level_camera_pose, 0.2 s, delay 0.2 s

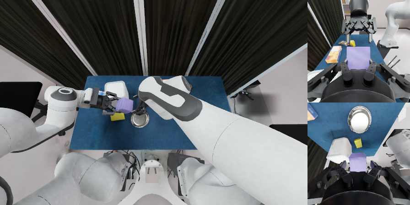R -104 624 228, -72 70 -2, -4 -6 -100, 83. L -187 646 230, 87 49 0, 0 -1 -100, 60. Camera 875, 1 93 36, 100 -1 0
R474656307428570498496494400083 L453662307587549500500499400060

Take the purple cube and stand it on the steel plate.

R473654307429570500500499400083 L453662307587549500500499400045
